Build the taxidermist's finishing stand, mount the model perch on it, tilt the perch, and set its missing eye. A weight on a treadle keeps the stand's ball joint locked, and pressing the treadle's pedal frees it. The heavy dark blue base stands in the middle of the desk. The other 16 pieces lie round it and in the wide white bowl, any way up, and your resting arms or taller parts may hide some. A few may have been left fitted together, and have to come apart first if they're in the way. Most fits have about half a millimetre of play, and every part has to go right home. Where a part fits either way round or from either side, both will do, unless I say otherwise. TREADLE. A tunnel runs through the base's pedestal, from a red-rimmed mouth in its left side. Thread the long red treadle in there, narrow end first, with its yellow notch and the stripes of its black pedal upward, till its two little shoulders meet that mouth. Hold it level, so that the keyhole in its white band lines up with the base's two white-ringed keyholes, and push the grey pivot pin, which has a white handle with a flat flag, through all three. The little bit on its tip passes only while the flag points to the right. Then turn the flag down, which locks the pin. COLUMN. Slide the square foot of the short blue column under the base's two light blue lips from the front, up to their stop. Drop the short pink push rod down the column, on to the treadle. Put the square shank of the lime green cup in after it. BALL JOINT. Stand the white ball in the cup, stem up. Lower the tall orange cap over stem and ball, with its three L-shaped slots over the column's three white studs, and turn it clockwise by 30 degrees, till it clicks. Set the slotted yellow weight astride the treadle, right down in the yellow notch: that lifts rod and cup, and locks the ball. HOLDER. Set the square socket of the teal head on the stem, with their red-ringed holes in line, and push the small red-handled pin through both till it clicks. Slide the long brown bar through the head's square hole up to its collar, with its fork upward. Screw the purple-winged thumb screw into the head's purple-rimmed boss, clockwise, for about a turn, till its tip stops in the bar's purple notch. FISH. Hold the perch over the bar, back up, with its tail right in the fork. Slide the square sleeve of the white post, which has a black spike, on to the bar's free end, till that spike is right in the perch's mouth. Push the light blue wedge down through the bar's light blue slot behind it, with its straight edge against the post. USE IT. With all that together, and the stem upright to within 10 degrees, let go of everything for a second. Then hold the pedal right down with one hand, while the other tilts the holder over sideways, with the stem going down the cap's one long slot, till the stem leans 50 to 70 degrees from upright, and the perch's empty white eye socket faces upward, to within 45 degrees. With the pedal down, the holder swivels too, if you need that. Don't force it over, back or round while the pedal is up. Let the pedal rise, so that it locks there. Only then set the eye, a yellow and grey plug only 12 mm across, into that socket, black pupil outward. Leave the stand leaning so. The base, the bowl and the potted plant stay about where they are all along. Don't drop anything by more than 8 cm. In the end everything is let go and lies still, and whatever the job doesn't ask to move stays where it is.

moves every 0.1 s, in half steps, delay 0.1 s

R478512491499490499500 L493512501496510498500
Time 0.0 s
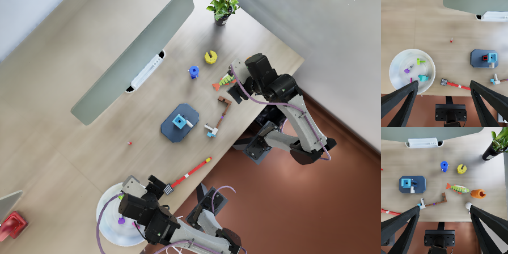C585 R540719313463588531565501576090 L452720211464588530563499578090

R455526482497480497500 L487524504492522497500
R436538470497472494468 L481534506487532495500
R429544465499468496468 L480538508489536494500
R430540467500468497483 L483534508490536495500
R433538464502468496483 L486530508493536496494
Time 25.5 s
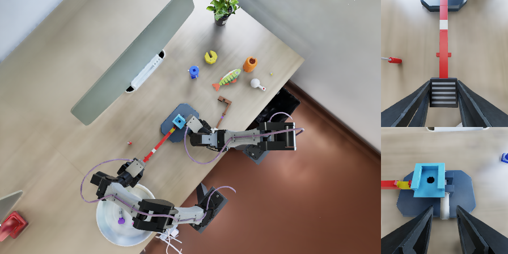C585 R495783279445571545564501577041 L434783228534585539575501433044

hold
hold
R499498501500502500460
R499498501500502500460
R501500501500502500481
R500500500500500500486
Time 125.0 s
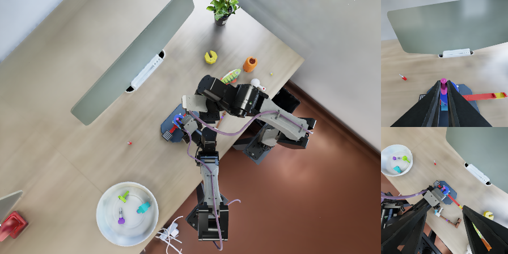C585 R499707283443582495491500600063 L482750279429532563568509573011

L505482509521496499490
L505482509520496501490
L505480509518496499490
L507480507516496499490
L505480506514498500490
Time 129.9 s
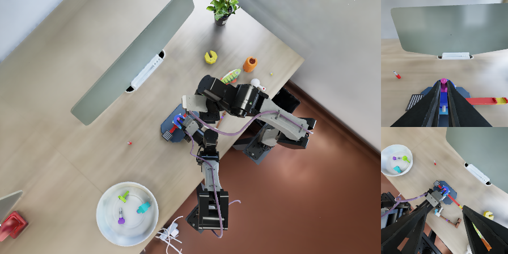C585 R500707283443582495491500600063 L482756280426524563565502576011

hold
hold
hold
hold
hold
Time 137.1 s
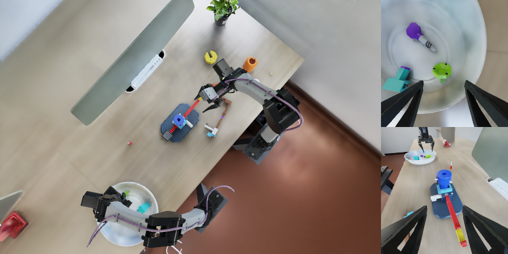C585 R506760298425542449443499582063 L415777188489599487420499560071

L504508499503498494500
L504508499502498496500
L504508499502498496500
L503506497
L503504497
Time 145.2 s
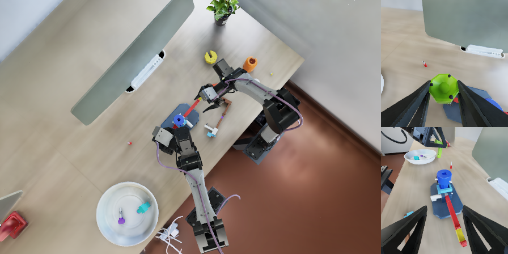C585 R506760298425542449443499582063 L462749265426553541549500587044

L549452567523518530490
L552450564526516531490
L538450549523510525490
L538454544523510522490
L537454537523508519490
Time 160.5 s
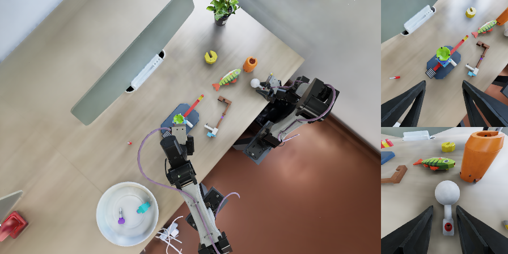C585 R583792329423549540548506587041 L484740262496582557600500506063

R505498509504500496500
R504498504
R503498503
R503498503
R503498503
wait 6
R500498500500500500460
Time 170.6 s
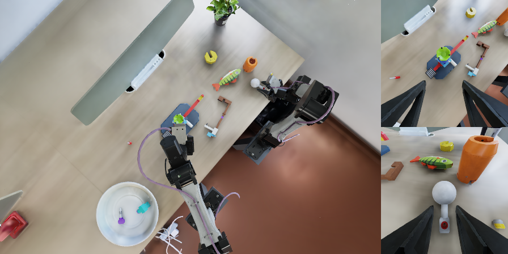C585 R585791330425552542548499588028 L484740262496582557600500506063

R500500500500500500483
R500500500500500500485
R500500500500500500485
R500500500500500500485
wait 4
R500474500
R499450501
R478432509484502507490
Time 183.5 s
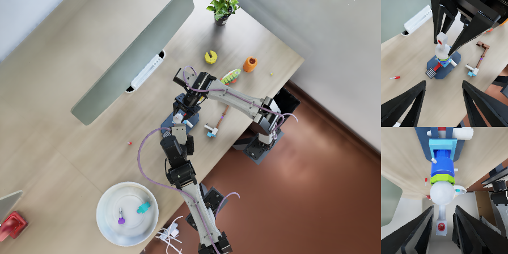C585 R483746281454568443577499437038 L484740262496582558600500506063

R538484561515502502500 L482520498509532489500
R546508572526502498500 L489528502513540488500
R546526561528498495500 L500528508516540488500
R549534564536498494533 L504532507520540489500
R552540567540496493533 L505534506524540488500
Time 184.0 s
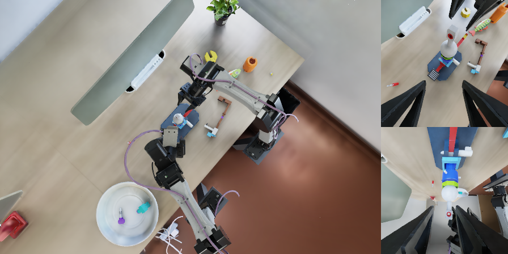C585 R488743294450572451575508435054 L477745261510578561599494492063

R553542568541498491518 L501532504524538488500
R553544574544498492515 L500528503529536490500
R554548578546498490515 L501524501533536491500
R551544575546496490508 L504522499533534491500
R554544578547496489500 L502518496536532494500
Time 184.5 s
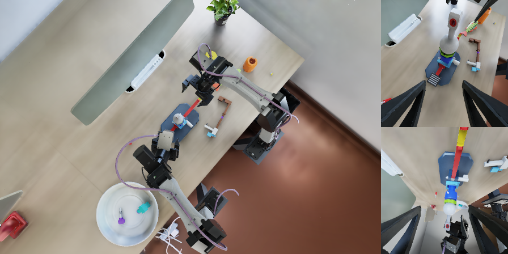C585 R497749304453581465575516436085 L473751260523570568597491477063

R558542580549496487500 L500516494538530494500
R558540577547496486500 L503512492538528494500
R562536579546496485500 L502508490540526496500
R567536580547496483500 L502506487541524497500
R567534577546496482500 L503504486541522497500
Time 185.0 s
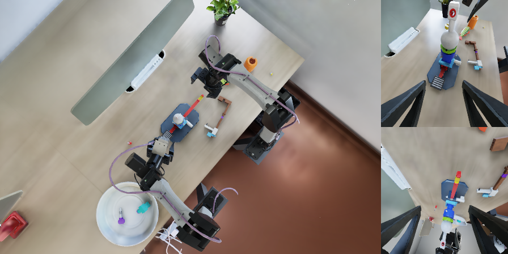C585 R507755316459590483577524441085 L469755258532556577593496464063

R572532577546496479500 L510500490533518497500
R572530577545496477500 L519496496523514495500
R574528573543496476500 L521492499514510495500
R581526572543498473500 L518494499510508493500
R585524571542498472500 L519498496507506493500
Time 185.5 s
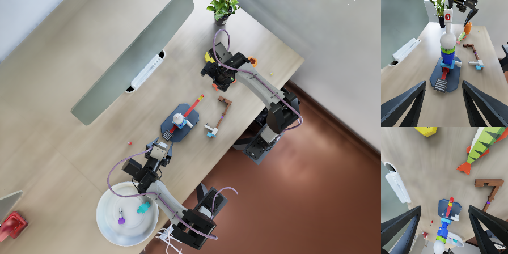C585 R519760328468595502580528447085 L468755257536546581591503458063

R584520569541498470500 L519500496506506492500
R588518568539498469500 L516502496503504492500
R591516565539498466500 L510500499502502496500
R593514561537498466500 L506502497
R596510558537498463500 L504502499
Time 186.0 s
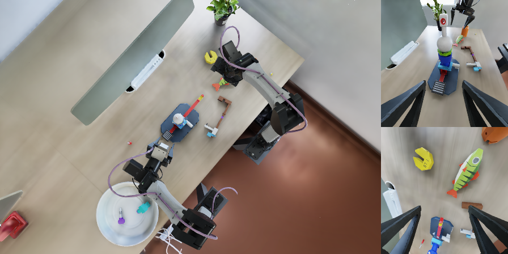C585 R534764337482597518584524452085 L470755257539542582590502456063

R600508557535498462500
R599506550532500461500
R602504547531500460500
R602502544531500460500
R596502541528502460500
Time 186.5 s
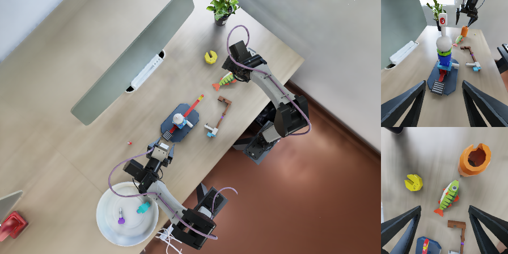C585 R550766344499595532588516455085 L470755257539542582590502456063

R575498534524502467500
R561502533521502472500
R553508530518500475500
R553512527515502478500
R549512526513502479500
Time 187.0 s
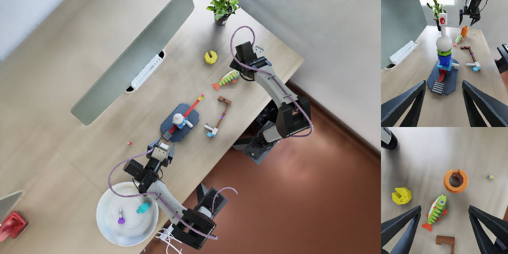C585 R562768348512591539590507457085 L470755257539542582590502456063

R542510524513502482500
R536512521512502483500
R536514518511502482500
R535514517509504483500
R535516517509504483500
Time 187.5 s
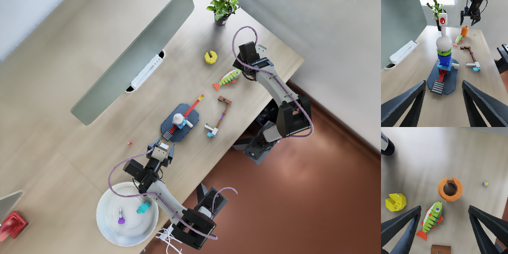C585 R565769350515589542590505457085 L470755257539542582590501456063

R533516515508504485500
R529516511506504486500
R525514509506504486500
R521514508505502487500
R520514506505502487500
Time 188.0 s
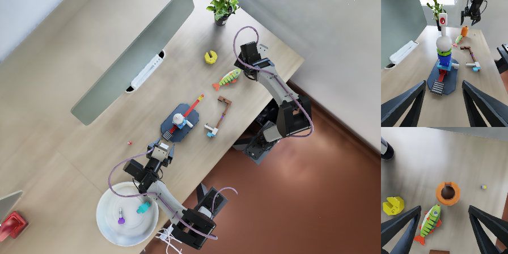C585 R567769352517588544590504457085 L470755257539542582590501456063

R521514505505504487500
R521514505503504489500
R518510505503504489500
R511506506502502493500
R506504503
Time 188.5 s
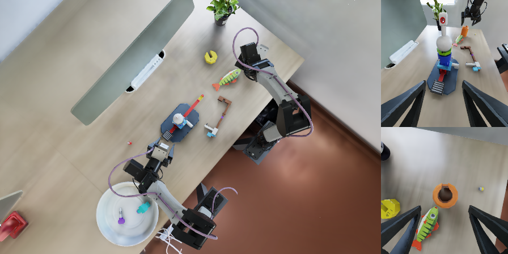C585 R569770352521587545590501456085 L470755257539542582590501457063

R503504500
hold
hold
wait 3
R503518506
R505530511499500499500
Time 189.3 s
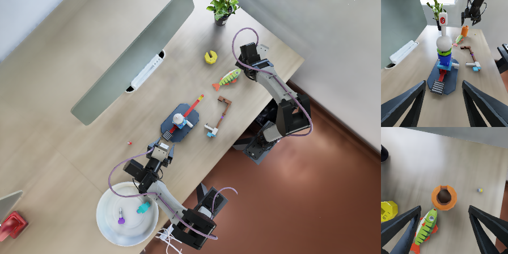C585 R570771353522586545590500456085 L470755257539542582590502457063

R507538516
R502528514
R501516516
R499510517
R499512517
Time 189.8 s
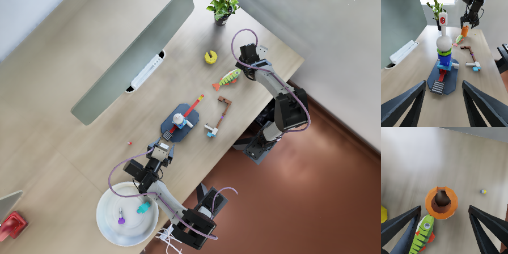C585 R571777354524587544589498455085 L470755257539542582590502457063

R500514514
R500514514
R500514514
R498512513
R497508508
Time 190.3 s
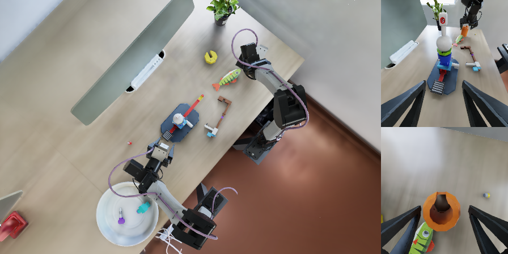C585 R572780356524586544589498455085 L470755257539542582590502457063

R494502505
R496500504
R494500503
R494500503
R494500500
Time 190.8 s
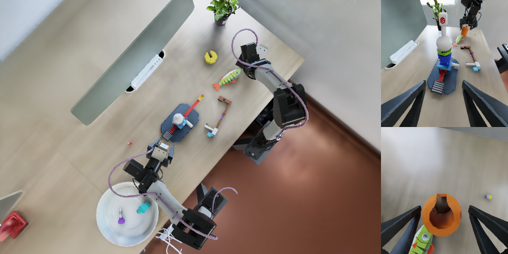C585 R572781357524586545589498455085 L470755257539542582590502457063

R496500501
R494500500
hold
hold
R497500500500498500460
R500500500500498500460
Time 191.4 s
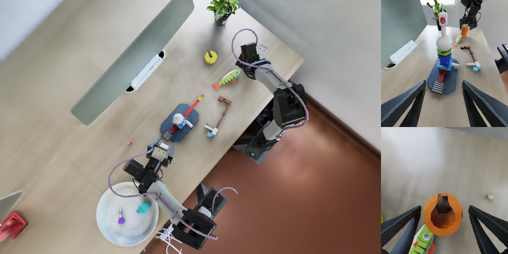C585 R572781357523586545590499456076 L470755257539542582590502457063

R500500500500498500460
R500500500500500500460
R500500500500500500460
R500500500500500500460
hold
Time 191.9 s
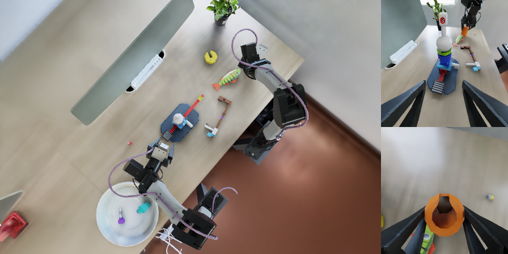C585 R572781357523586545590499456058 L470755257539542582590502457063

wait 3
R500480500
R500462500
R472434499500488500490
R442408499499478501490
R421398500503470503490
R407402497504464502490
R414420484501464501490
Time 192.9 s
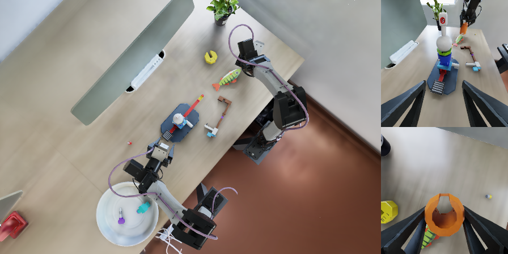C585 R562771357517587546595499467058 L470755257539542582590502457063

R420432479500464500490
R422432478500464500490
R420428479501466501490
R419422477503466503490
R420422473504464504490
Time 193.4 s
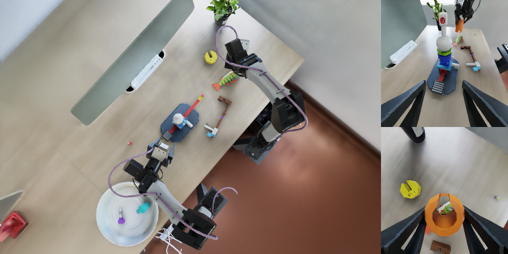C585 R547764353507589546599498490058 L470755257539542582590502457063

R425426469504466504490
R425426463506464503490
R423422462506464503490
R428422461506466503490
R429420457504466504490
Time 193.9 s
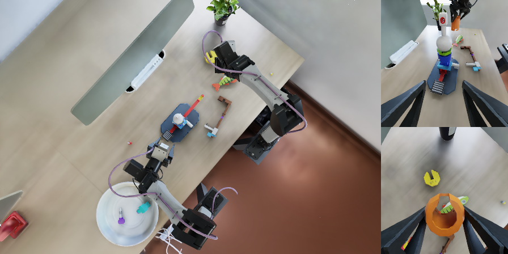C585 R534758348498589545599498510058 L470755257539542582590502457063

R431422452504464504490
R435424451504466504490
R438424446505464506490
R440422441505464506490
R444422440505466506490
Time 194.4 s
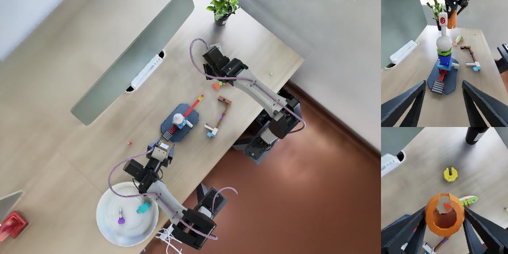C585 R520750338487590542594498534058 L470755257539542582590502457063

R444418437505464506490
R446420433504464507490
R453424435504466507490
R454422431504464507490
R457422425504464507490
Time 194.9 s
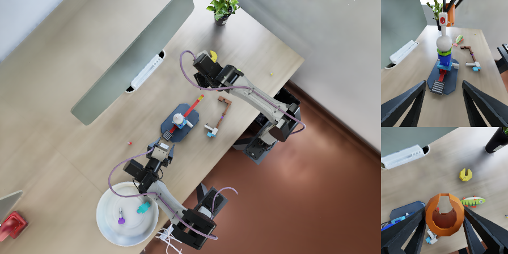C585 R509742327477590538584498554058 L470755257539542582590502457063

R460422428504464507490
R464422424504464507490
R467422421504464507490
R473426424504466507490
R474426420504464507490
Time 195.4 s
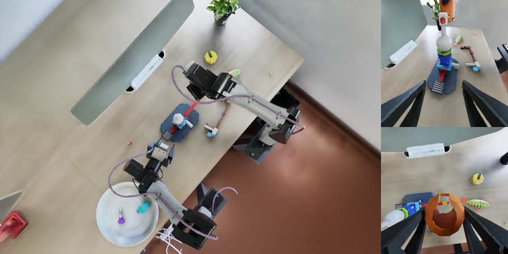C585 R500734314469590532570499572058 L470755257539542582590502457063

R475426417504462507490
R479430424503464509490
R477432420504462510490
R479436419503462509490
R483440426503466509490
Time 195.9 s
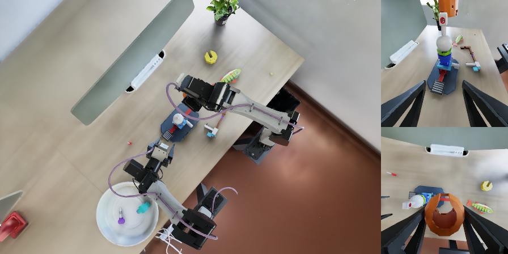C585 R495727300462589525552498585058 L470755257539542582590502457063

R473440424503462509490
R464450424503460509490
R468462439501466507490
R460486442500466506490
R452504446500464503490
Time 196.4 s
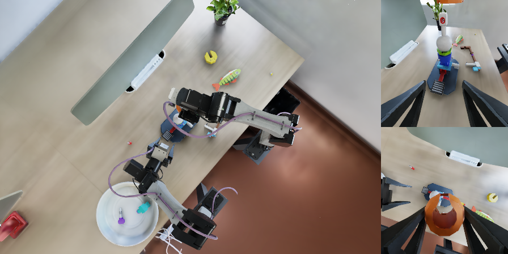C585 R489721288455588517532499595058 L470755257539542582590502457063

R453522453501470504490
R456528462500476508490
R474526475500484506490
R494540479499490499490
R511546479497492491490
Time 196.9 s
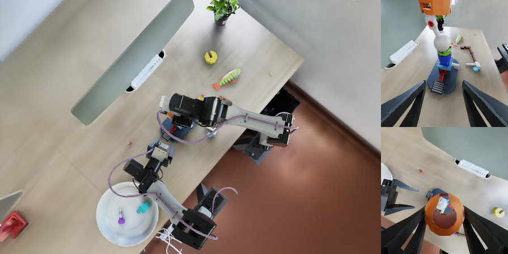C585 R479724285446583513521498598058 L470755257539542582590502457063

R521548478495492489490
R516524482496494496490
R522518480496496493490
R528518477493496493490
R530522477492496491490
